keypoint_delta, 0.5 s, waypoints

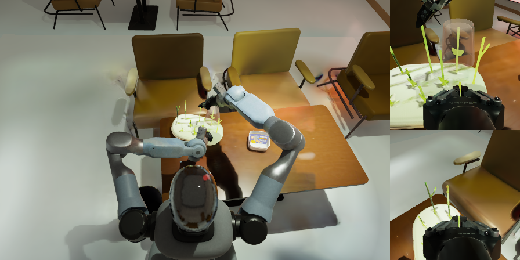R 40 1020 868, -57 72 39, 56 0 83, 4. L 95 1122 751, 26 62 74, 94 0 -33, 5. Camera 1234, 1 83 56, 100 -1 0

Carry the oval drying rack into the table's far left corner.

R485503516492500479481500474 L513502511466499512474499502
